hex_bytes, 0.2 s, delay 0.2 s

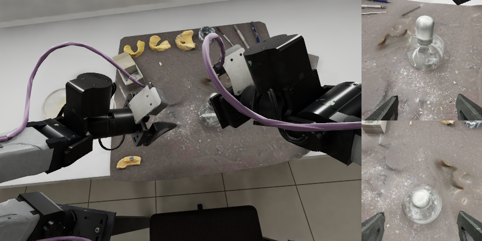R 71 407 244, -37 72 58, 85 1 53, 69. L -68 456 221, 78 52 34, 40 0 -92, 54. Camera 556, -6 91 41, 100 7 0

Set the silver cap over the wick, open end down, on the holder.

7FD80080C8007F780038880080080080080080066B
